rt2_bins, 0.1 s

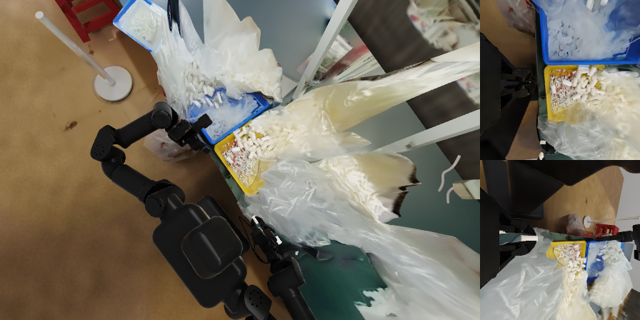R 217 -64 144, 15 65 -74, 99 -7 13, 12. L 256 335 121, 20 -44 -87, -12 -90 42, 0. Camera 212 46 1458, 10 12 -99, 77 -64 0

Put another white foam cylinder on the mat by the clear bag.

0 125 107 123 128 122 125 255 128 128 128 128 128 128 255
